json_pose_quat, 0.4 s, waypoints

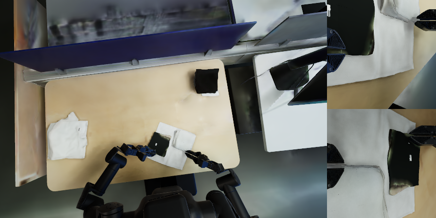R 149 -185 36, 33 68 -65, 90 -43 0, 9. L 170 76 27, -34 -67 -66, -89 46 -1, 9. Camera 398 -36 1131, 10 0 -100, -12 -99 -1
{"right": {"position": [0.149, -0.185, 0.036], "rotation": [0.221, -0.770, -0.484, -0.352], "gripper": 0.009}, "left": {"position": [0.170, 0.076, 0.027], "rotation": [0.350, 0.473, -0.779, 0.217], "gripper": 0.009}}

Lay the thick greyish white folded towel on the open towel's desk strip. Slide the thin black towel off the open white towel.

{"right": {"position": [0.137, -0.218, 0.055], "rotation": [0.221, -0.771, -0.488, -0.344], "gripper": 0.000}, "left": {"position": [0.170, 0.101, 0.044], "rotation": [0.342, 0.489, -0.771, 0.220], "gripper": 0.000}}
